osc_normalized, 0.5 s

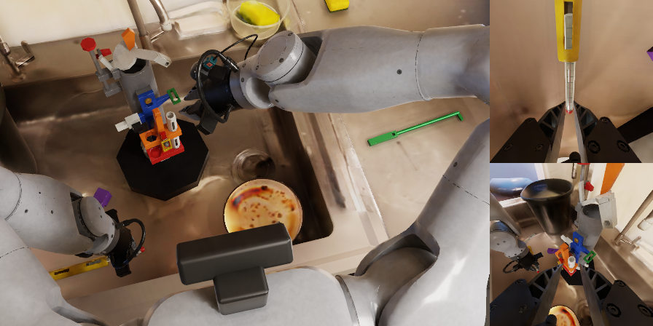R 429 20 349, 36 63 -68, 88 -48 1, 26. L 293 183 20, 2 -26 -97, 99 11 0, 11. Camera -71 19 1115, 43 -9 -90, -21 -98 0

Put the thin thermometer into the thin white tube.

[0.000, 0.000, 0.000, 0.000, 0.000, 0.000, 0.38, 0.011, -0.126, -0.002, 0.000, 0.000, 0.000, 1.00]
